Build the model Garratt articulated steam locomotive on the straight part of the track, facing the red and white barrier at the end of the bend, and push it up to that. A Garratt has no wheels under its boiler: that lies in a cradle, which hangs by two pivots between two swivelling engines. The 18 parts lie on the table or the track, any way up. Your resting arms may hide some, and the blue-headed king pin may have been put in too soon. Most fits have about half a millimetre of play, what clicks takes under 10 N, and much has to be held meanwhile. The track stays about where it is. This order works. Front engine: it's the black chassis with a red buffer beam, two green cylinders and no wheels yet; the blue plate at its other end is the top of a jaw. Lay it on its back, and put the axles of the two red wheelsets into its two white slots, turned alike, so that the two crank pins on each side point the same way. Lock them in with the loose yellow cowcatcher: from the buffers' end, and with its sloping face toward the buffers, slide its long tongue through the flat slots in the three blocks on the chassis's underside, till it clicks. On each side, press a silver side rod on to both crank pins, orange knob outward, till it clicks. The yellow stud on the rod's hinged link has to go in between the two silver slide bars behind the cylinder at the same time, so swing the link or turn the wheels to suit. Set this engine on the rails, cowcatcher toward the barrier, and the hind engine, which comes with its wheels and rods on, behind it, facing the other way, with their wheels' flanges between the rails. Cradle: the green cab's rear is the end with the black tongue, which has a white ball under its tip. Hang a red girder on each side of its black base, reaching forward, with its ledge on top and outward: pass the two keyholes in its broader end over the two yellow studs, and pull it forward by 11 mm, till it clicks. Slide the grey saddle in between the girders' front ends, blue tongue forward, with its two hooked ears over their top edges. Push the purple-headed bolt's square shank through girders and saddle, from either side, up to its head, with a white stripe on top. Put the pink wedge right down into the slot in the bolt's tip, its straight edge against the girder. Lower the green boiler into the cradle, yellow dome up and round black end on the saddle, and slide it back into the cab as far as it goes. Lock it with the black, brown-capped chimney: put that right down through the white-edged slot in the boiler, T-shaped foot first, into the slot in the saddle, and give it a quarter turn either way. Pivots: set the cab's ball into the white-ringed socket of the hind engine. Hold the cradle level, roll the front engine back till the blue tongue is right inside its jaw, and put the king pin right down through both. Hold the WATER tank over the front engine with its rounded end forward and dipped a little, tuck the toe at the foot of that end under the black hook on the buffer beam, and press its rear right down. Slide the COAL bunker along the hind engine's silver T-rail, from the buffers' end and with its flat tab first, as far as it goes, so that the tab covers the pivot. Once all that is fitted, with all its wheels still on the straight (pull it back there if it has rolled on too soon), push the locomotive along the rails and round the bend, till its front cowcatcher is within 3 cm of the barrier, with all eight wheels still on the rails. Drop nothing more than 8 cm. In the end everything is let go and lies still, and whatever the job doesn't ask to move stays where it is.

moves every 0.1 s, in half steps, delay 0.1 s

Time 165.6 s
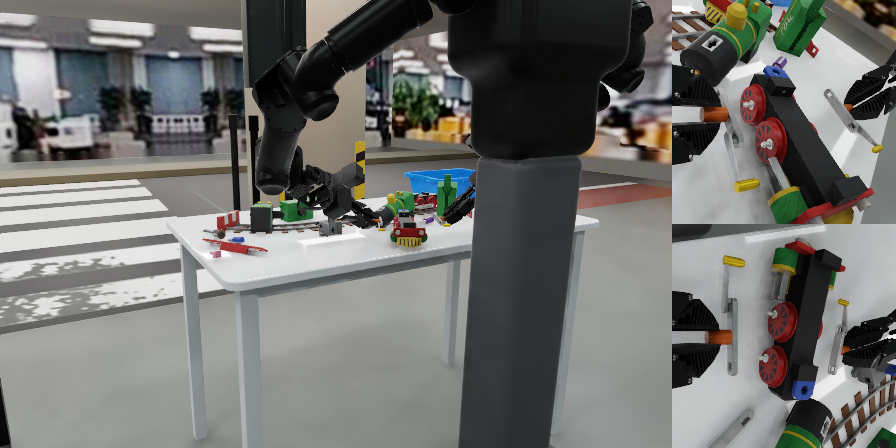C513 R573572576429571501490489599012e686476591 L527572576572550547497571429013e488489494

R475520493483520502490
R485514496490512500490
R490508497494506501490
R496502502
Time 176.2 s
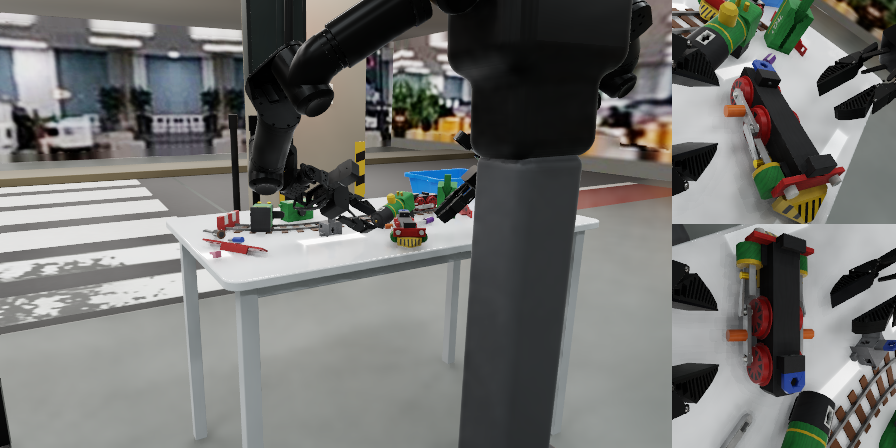C513 R568569575431572503504500600045e682478592 L526570569575548546499570429046e486487489

L499496504
L499496504
L499496504
L500496503
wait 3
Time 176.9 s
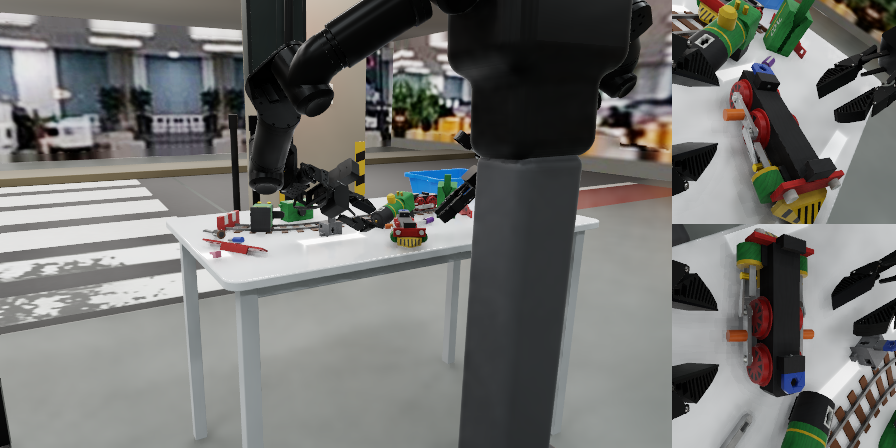C513 R568569575431572503503499600045e683477592 L526569569575548546499570429046e485486488

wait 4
R511472512500504500500 L505492497501506511500
R521446522500508500500 L511484496504514521500
R518444525500510503500 L517478495505516519500
R515442522500510503500 L520478498505514519506
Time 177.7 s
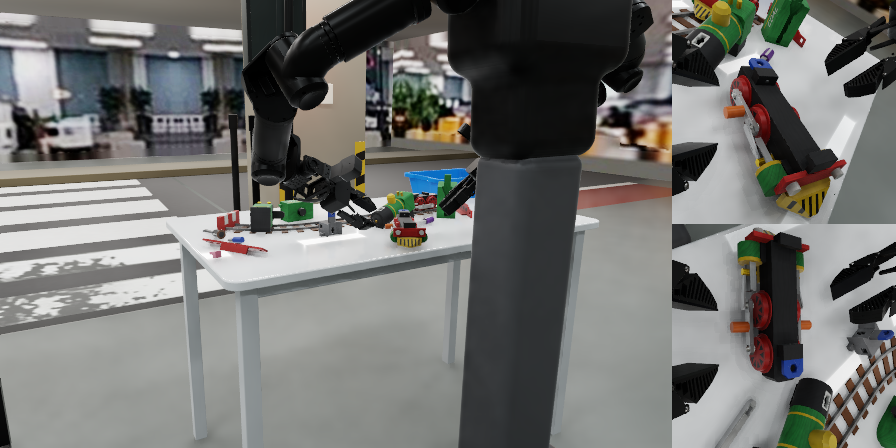C513 R572563578432573505507500600045e687473592 L527568568572554543489571430046e483483485

R521438525502510501500 L517478495504516524506
R516442525503508502500 L518478497504516521500
R518444522500510503500 L520476498505514519500
R521438525499512502500 L517478495504516524500
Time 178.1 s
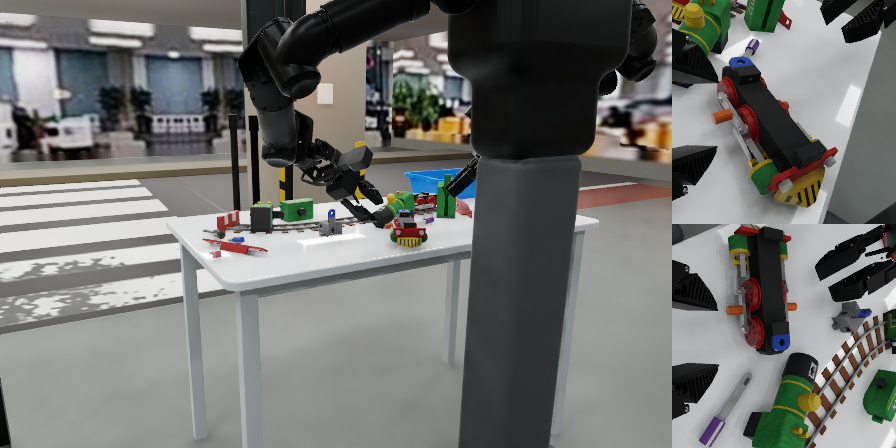C513 R576552582431572510514500599045e694466590 L530564567567565537470569434051e480478481

R517442524502510501500 L515478497504516521500
R504468514 L518476499505516522500
R500490503 L517478495504518527500
L522474495506520525500
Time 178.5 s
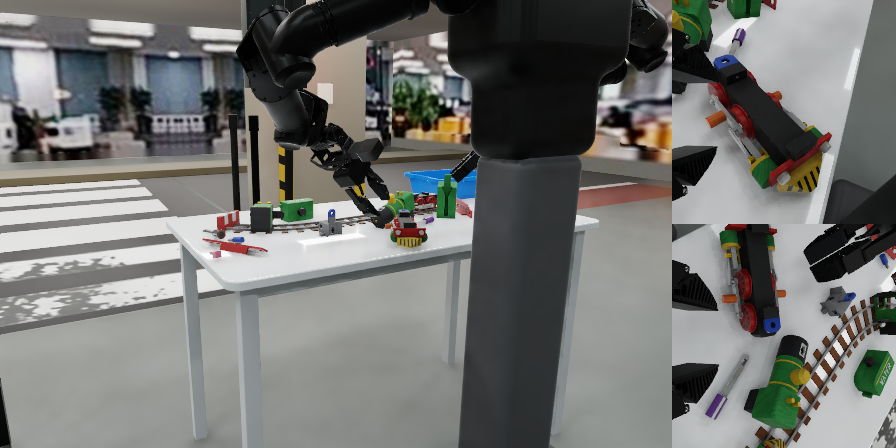C513 R579544585432572514519499598045e698461588 L532561566558575531451563439052e478474479

L521476496506520525500
L519484495503522525500
L518486497501524524500
L521488496500524526500
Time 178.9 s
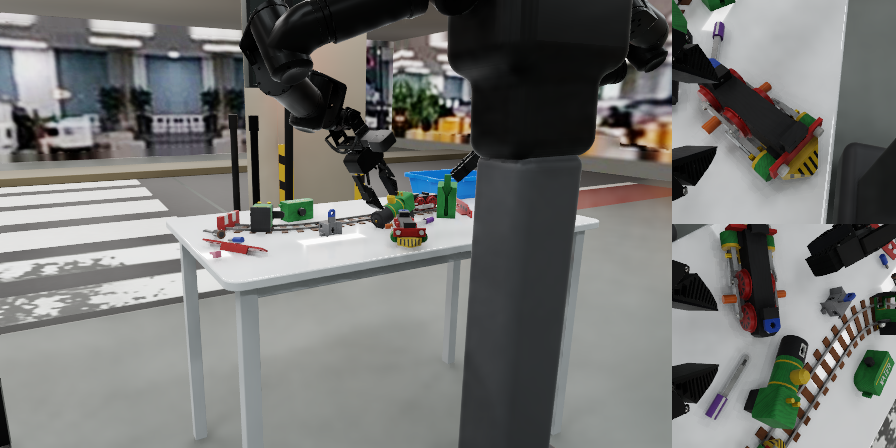C513 R579543585432572514519499598045e698461588 L535557565547585525432553449052e477473480

L522492495500526526500
L525496494498528524500
L523498493497530526500
L523500493496530525500
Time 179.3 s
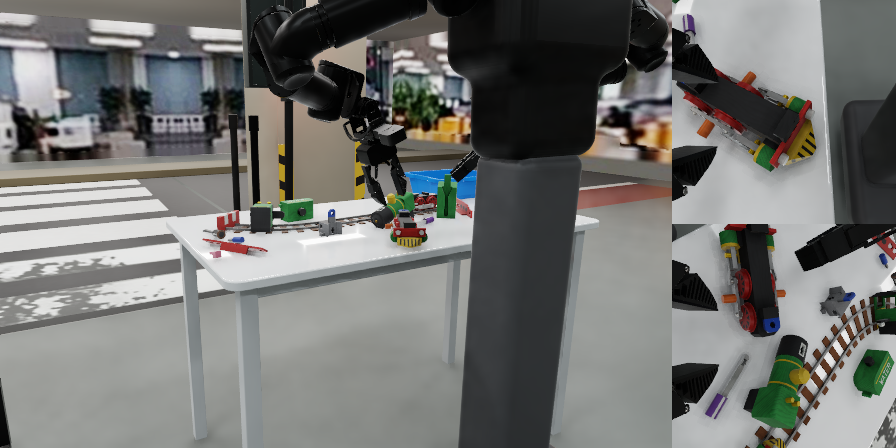C513 R579543585432572514519499598045e698461588 L538556563533593516415537463052e478474487

L523504493496530525500
L521506493494528523500
L518506494494526521500
L514506496495524519500e523520544
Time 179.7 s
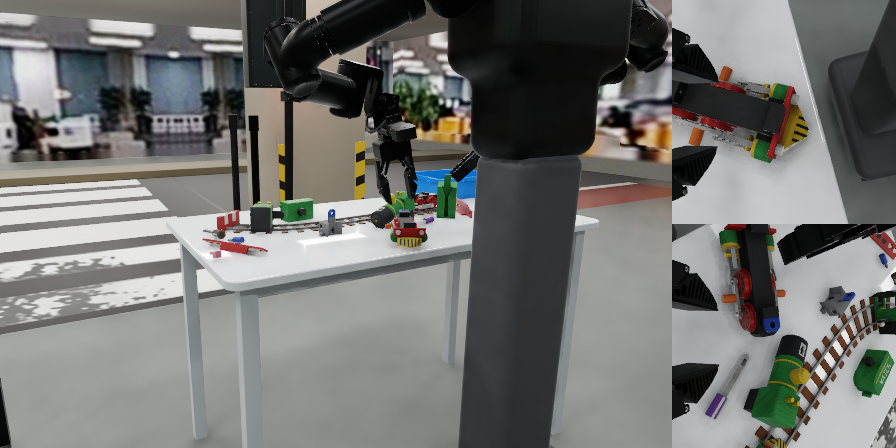C513 R579543585432572514519499598045e698461588 L543557562519598507404520481052e481477498

L514506496495522519500e523520542
L514506496496516512500
L512506494496516512500
L509506495496518517500
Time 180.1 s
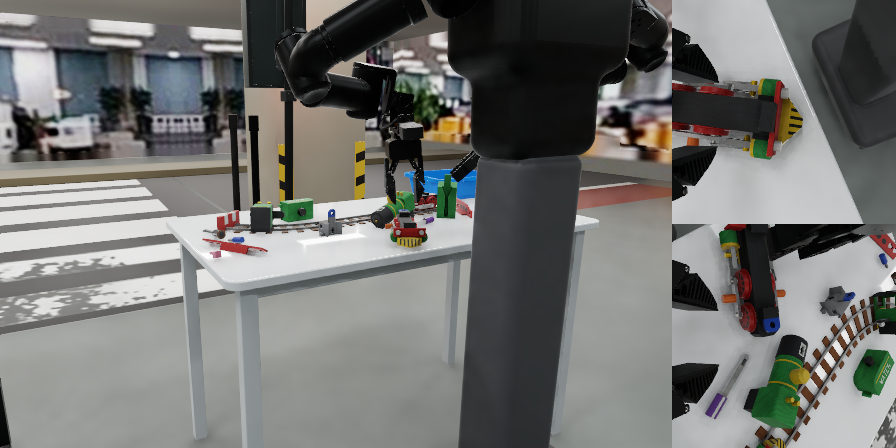C513 R579543585432572514519499598045e698461588 L545558561507600502400508494052e485480506

L514506496496518515500
L505504497498510506500
hold
hold
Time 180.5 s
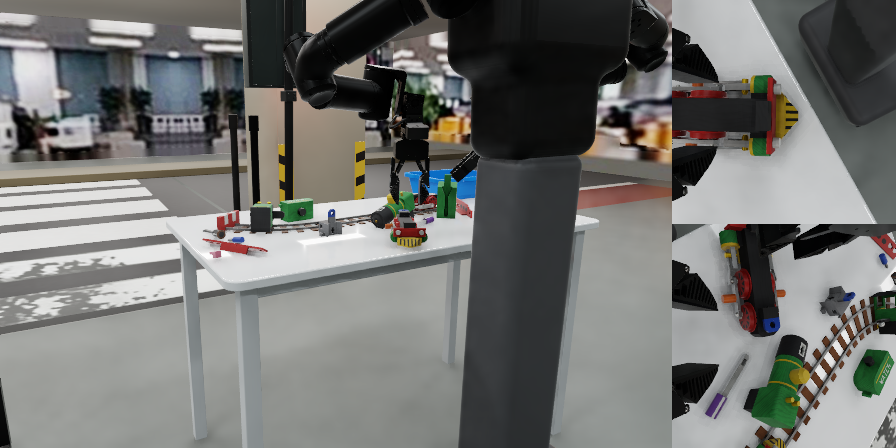C513 R579543585432572514519499598045e698461588 L547558560500600500400500503052e488481511

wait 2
L500528500
L500548500
L502542494
L502534494
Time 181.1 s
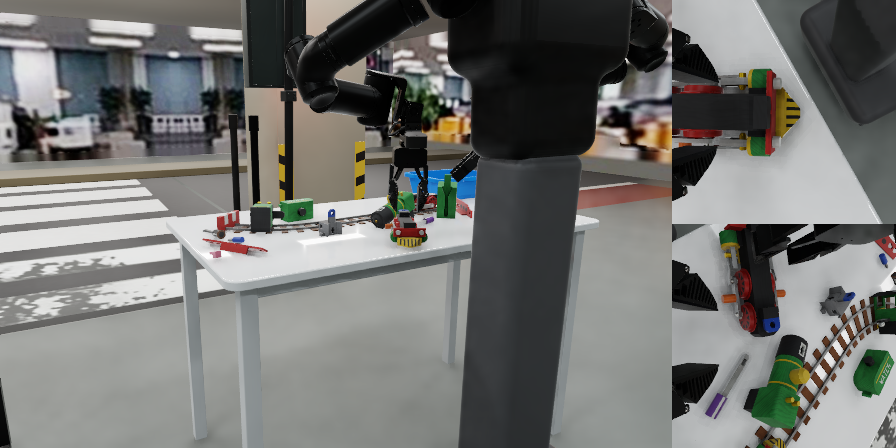C513 R579543585432572514519499598045e698461588 L546565561500600500400500503052e489483511

L502532497499500502500
L504524495
L504520495
L502520497
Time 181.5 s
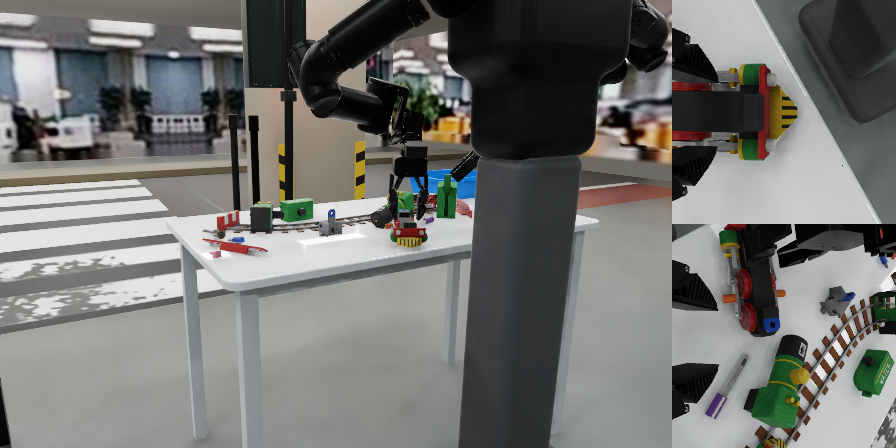C513 R579543585432572514519499598045e698461588 L546569561499600500400499503052e491484511

L504520495
L504512495
L502512497
L502514497
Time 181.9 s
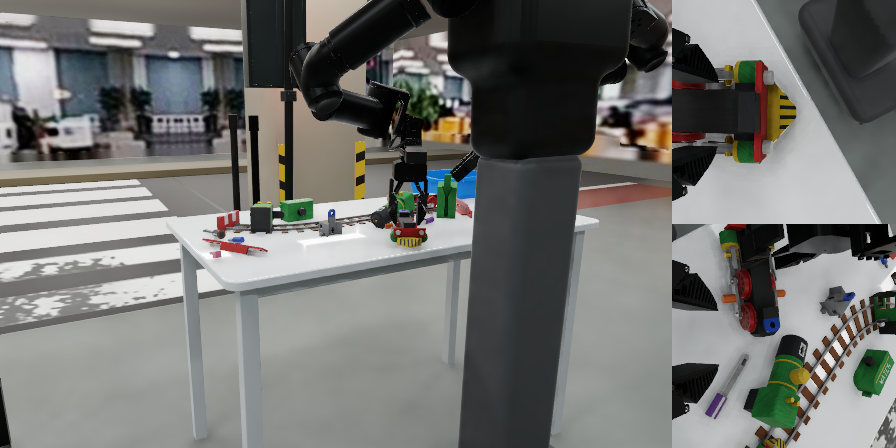C513 R579543585432572514519499598045e698461588 L546572561499600500400499503052e491485511

L504516495
L504514495
L504508495
L502504497
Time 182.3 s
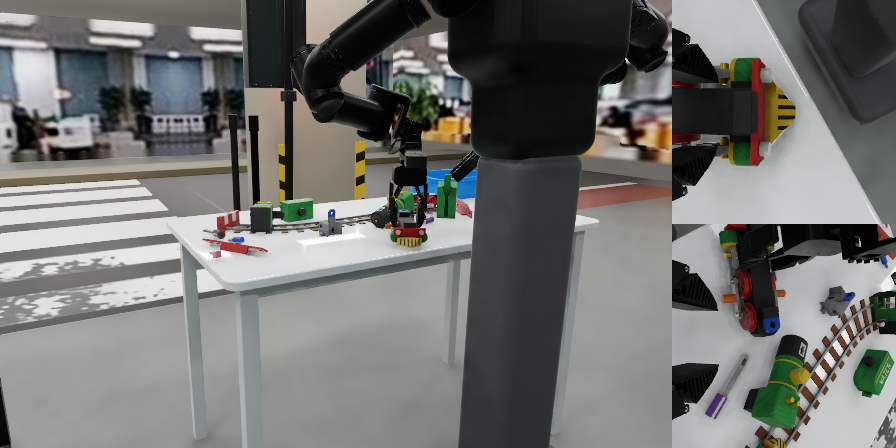C513 R579543585432572514519499598045e698461588 L546574561499600500400499503052e492486511

L502502497
L502502497
L502502497
L502502497
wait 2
L501500498498500499460
L500500500500500500460
L500500500500500500460
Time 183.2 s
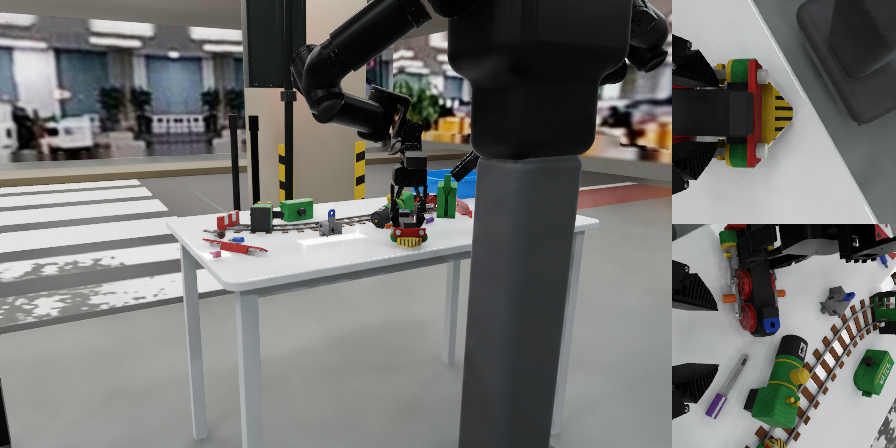C513 R579543585432572514519499598045e698461588 L546575560499600499400499503040e492486511

L499500502500500500466
L499500502500500500465
L499500502500500500465
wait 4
L499470502
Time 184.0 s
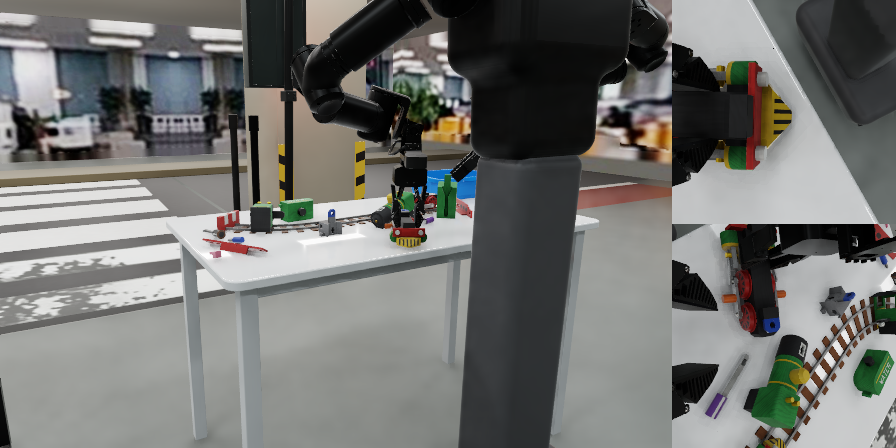C513 R579543585432572514519499598045e698461588 L546575560499600499400500504036e492486512

L496438502
L477414522503510500490
L460406540503520500490
L442402551504524501490
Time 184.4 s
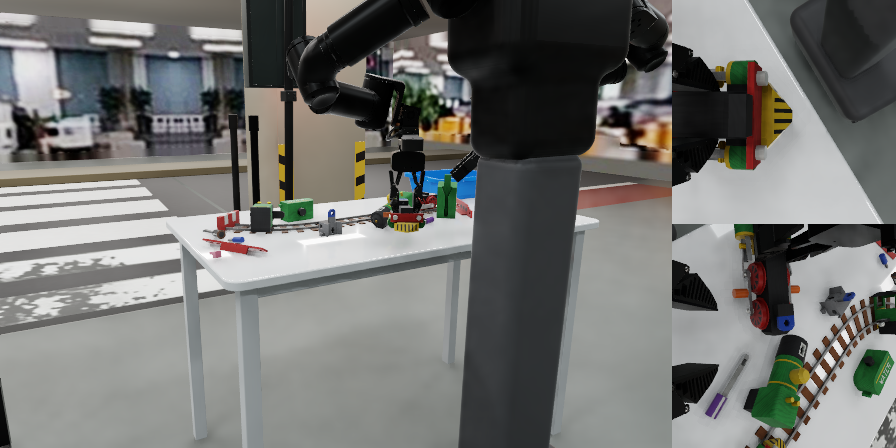C513 R579543585432572514519499598045e698461588 L544563561500600497400500509036e489481513

L433402554504526501490
L436426551503524500490
L440450549503522500490
L448462540503522500490
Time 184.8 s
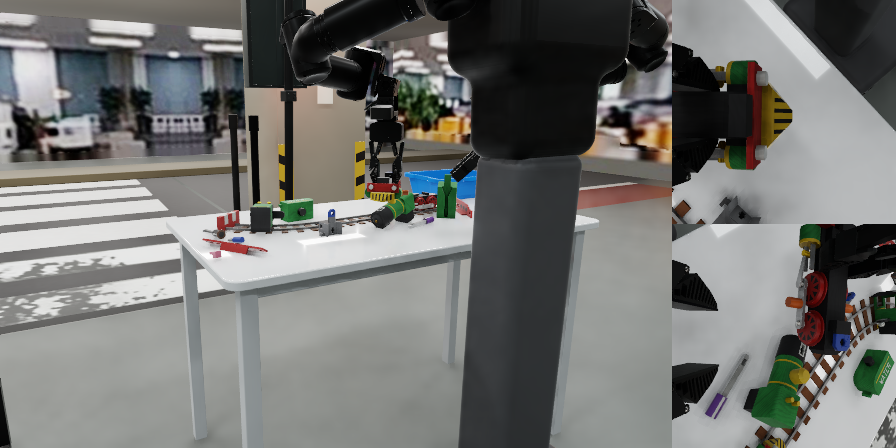C513 R579543585432572514519499598045e698461588 L530547570500600498404500529036e486469520

L445474543503522500490
L443486546503524500490
L444492545501524498490
L461486533502518501490e492434519
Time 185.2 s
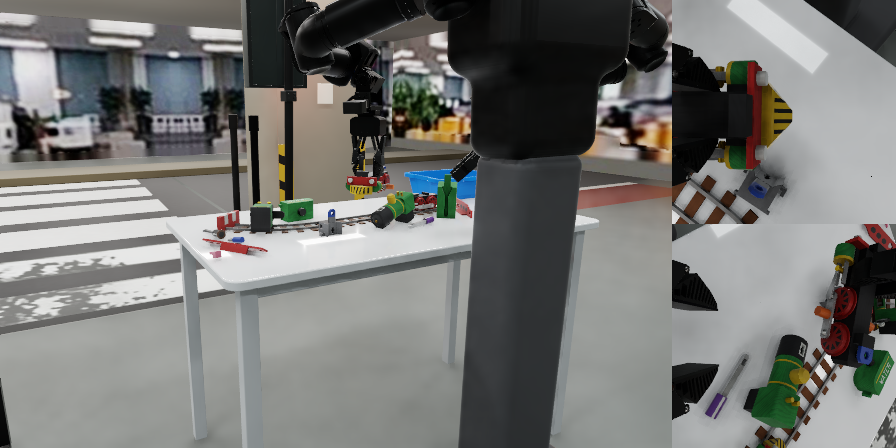C513 R579543585432572514519499598045e698461588 L520545577500600499409500542036e487464524

L454488535502522501490e493440515
L446490542502526501490
L442492543502528501490
L461490530502520501490e495440506
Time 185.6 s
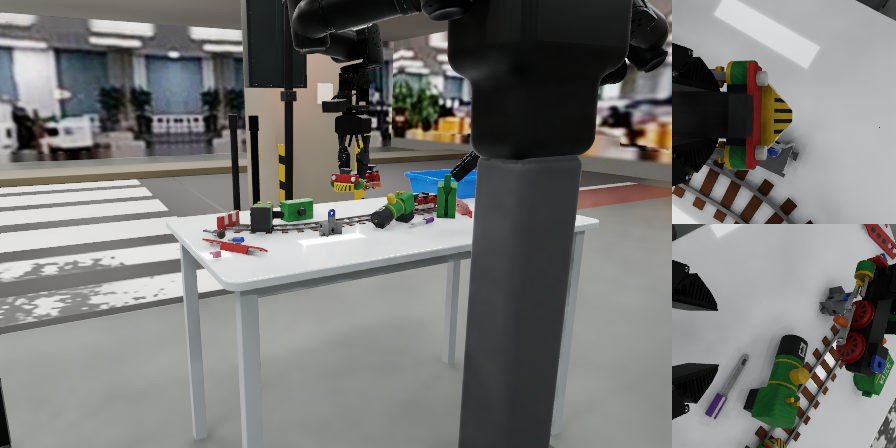C513 R579543585432572514519499598045e698461588 L509545585500600499417501556036e486452527

L455498528502520501490e498440506
L443508536502524501490
L437512537500524503490
L451530530500520500490
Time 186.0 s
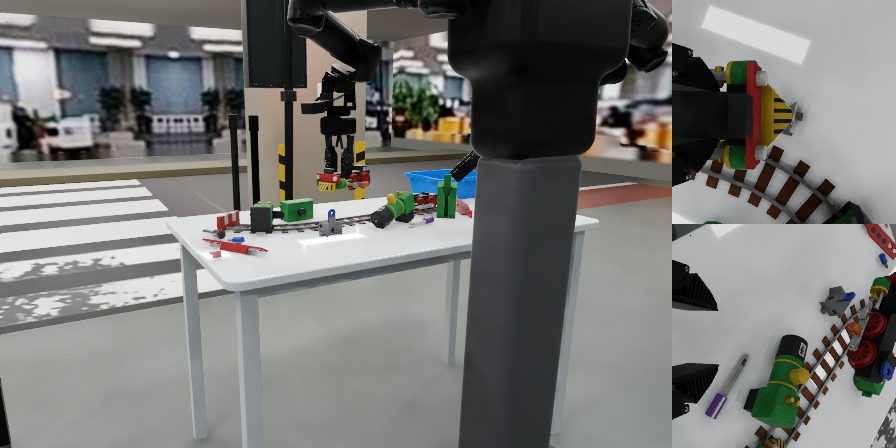C513 R579543585432572514519499598045e698461588 L501546590500600500426500567036e486445528

L458544527500518500490
L461554523500516500490
L476538514500510500490
L477536512500508500490
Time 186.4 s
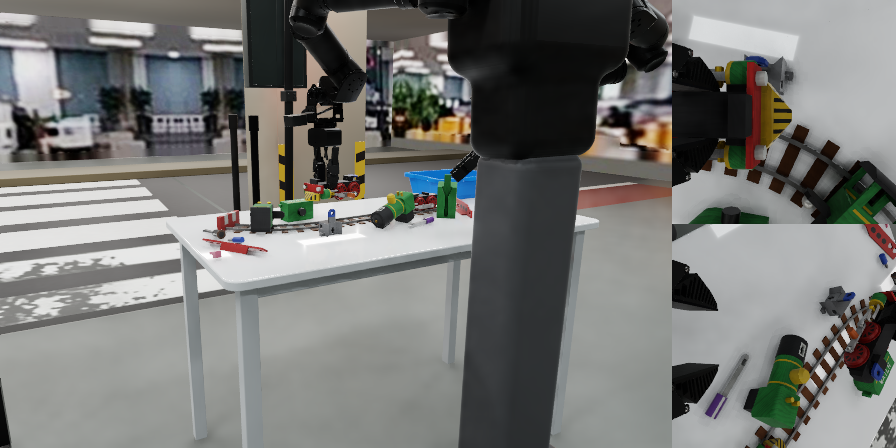C513 R579543585432572514519499598045e698461588 L491555596500600500435500576036e488447531

L478538521500512500490
L478540515500510500490
L480532512500508500490
L485524509500506500490
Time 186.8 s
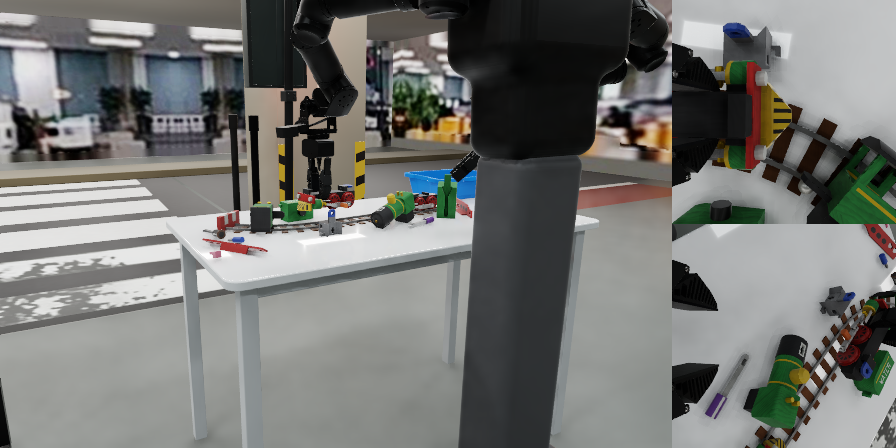C513 R579543585432572514519499598045e698461588 L487562599500600500441500580036e490450532

L490520510500506500490
L492516507
L495514506500504500490
L495512506
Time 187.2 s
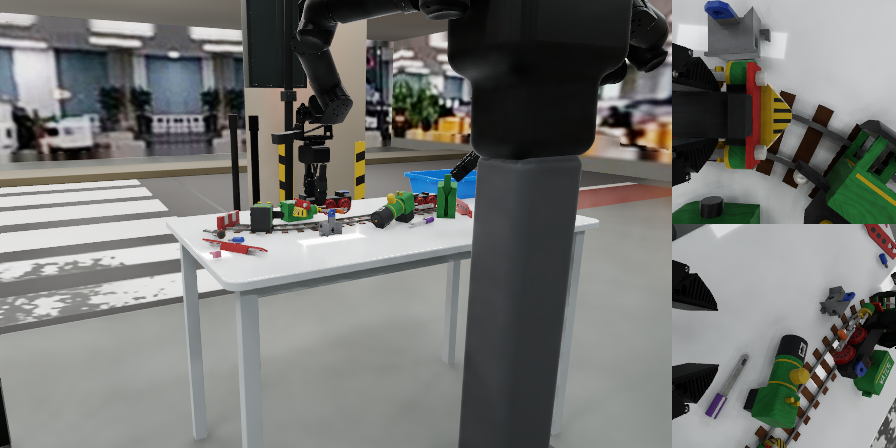C513 R579543585432572514519499598045e698461588 L484566600499600500444500583036e492454534

L497510507501504498490
L496508505
L498506503
L499506504
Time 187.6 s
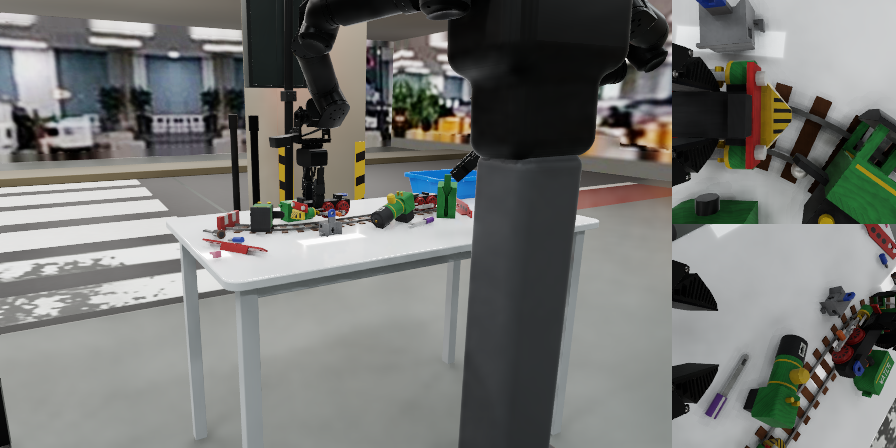C513 R579543585432572514519499598045e698461588 L483568601500600500445500583036e492455534

L501504506
hold
hold
hold
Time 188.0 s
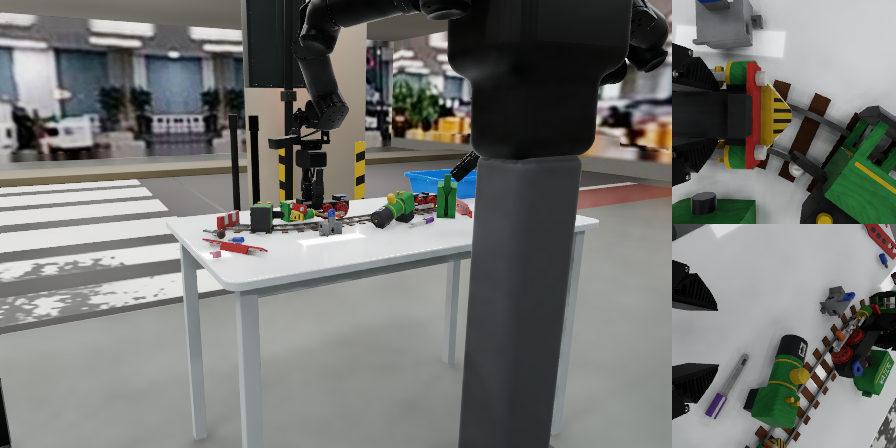C513 R579543585432572514519499598045e698461588 L483569602500600500445500584036e493456534

L504498501
hold
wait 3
L499506502501502498490
L496512502
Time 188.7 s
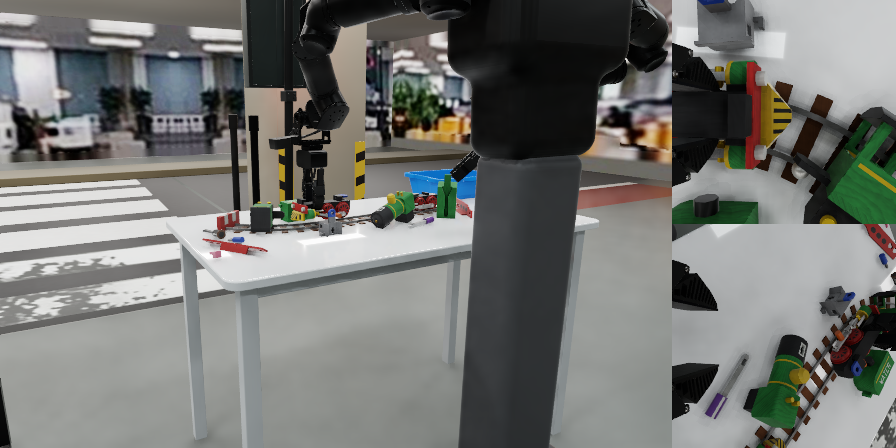C513 R579543585432572514519499598045e698461588 L483569602500600500446500584036e493456534

L496518499501502496490
L498518499
L500512497
L501506498
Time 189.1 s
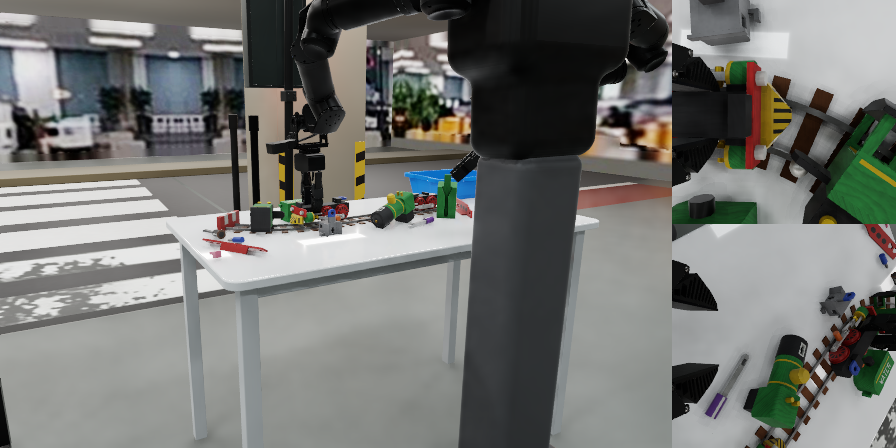C513 R579543585432572514519499598045e698461588 L482571602502600501447500585036e493458534

L503504500
L503506500
L503510500
L503512500
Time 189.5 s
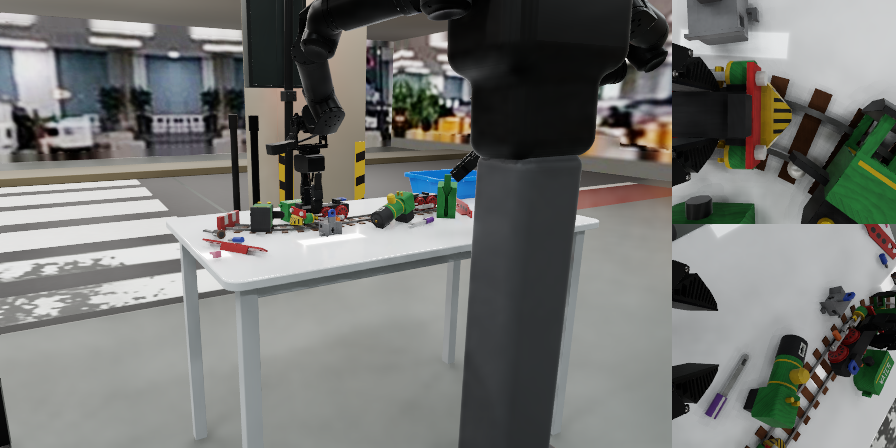C513 R579543585432572514519499598045e698461588 L482572602502600501447500585036e493459534

L503510500
L503506500
L502504501
hold
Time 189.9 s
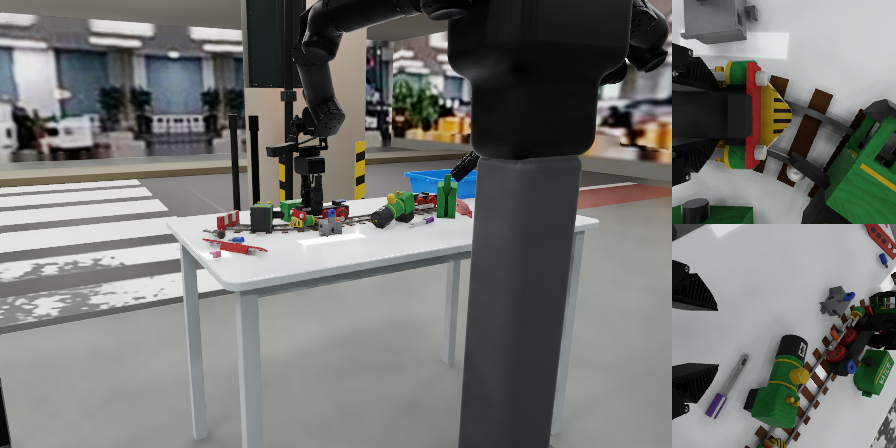C513 R579543585432572514519499598045e698461588 L483573602502600501447500585036e494459534

hold
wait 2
L501502498501500498514
L501502498501500498511
L500502497500500500509
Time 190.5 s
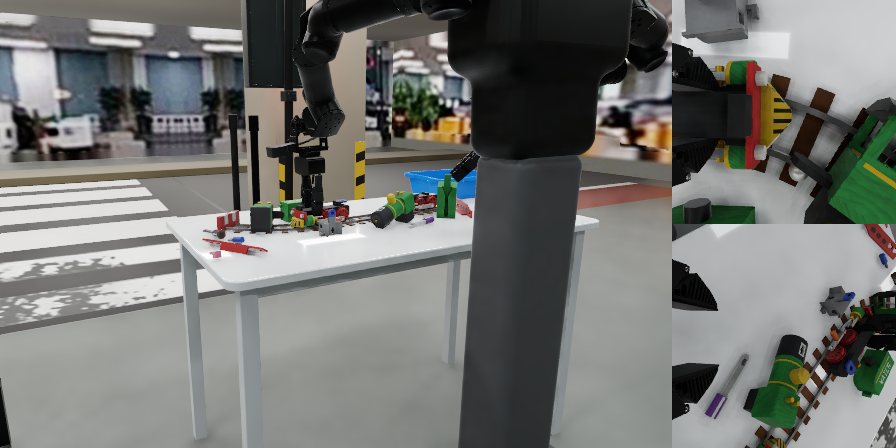C513 R579543585432572514519499598045e698461588 L483573602502600501447500585039e494460534

L500502497
hold
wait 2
L500468497
L498434496
